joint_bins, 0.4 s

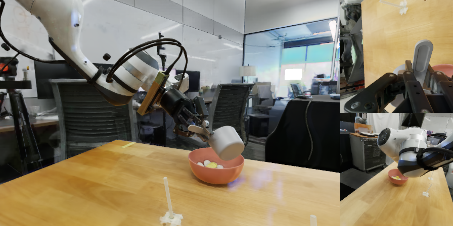R joints 47 53 -46 -94 -24 122 17, 667 -66 158, 1 -83 -56, -17 55 -82, 20. Camera 255 -352 291, 69 71 -15, 72 -70 -1

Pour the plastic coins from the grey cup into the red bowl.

124 100 127 97 144 162 152 0
